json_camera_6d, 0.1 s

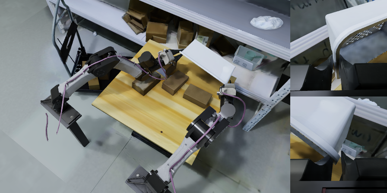R 405 -71 1020, 13 -96 24, 92 3 -38, 16. L 201 -234 1070, 87 -42 -27, 42 91 -4, 13. Camera 978, 0 -53 -85
{"right": {"position": [0.405, -0.071, 1.020], "rotation": [-0.359, -0.276, -0.892, 0.924, 0.032, -0.381], "gripper": 0.016}, "left": {"position": [0.201, -0.234, 1.070], "rotation": [-0.255, 0.081, -0.964, 0.424, 0.905, -0.036], "gripper": 0.013}}

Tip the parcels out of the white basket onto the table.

{"right": {"position": [0.414, -0.072, 1.016], "rotation": [-0.372, -0.282, -0.885, 0.912, 0.070, -0.405], "gripper": 0.001}, "left": {"position": [0.204, -0.229, 1.071], "rotation": [-0.258, 0.129, -0.958, 0.408, 0.913, 0.014], "gripper": 0.000}}
